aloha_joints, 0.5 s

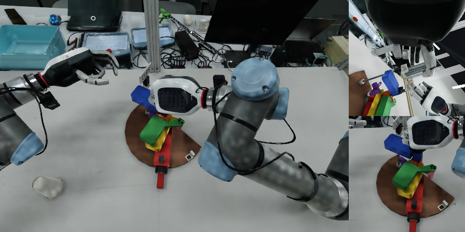R joints 44 -42 110 -230 -107 -177, 595 -60 294, 48 -4 -88, 11 99 1, 74, tips -28 94 198, -27 181 198, -52 159 185, -19 106 114, -62 116 85. L joints -53 -117 -101 5 95 29, 631 133 366, -32 -87 37, -93 37 7, 59, tips -66 -93 182, -64 -171 185, -84 -159 173, -37 -102 119, -79 -117 77. Camera 186 -29 844, 50 -7 -86, -6 -100 5
[-0.920, -2.039, -1.771, 0.089, 1.656, 0.506, 0.56, -0.066, -0.093, 0.182, -0.064, -0.171, 0.185, -0.084, -0.159, 0.173, -0.037, -0.102, 0.119, -0.079, -0.117, 0.077, 0.762, -0.735, 1.912, -4.007, -1.871, -3.090, 0.70, -0.028, 0.094, 0.198, -0.027, 0.181, 0.198, -0.052, 0.159, 0.185, -0.019, 0.106, 0.114, -0.062, 0.116, 0.085]

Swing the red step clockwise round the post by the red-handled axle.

[-0.920, -2.039, -1.771, 0.089, 1.656, 0.506, 0.58, -0.066, -0.094, 0.181, -0.064, -0.171, 0.185, -0.084, -0.159, 0.173, -0.037, -0.102, 0.119, -0.079, -0.117, 0.077, 0.896, -0.691, 1.998, -4.160, -1.914, -2.727, 0.79, -0.028, 0.094, 0.198, -0.028, 0.181, 0.198, -0.052, 0.159, 0.185, -0.018, 0.106, 0.114, -0.062, 0.116, 0.085]
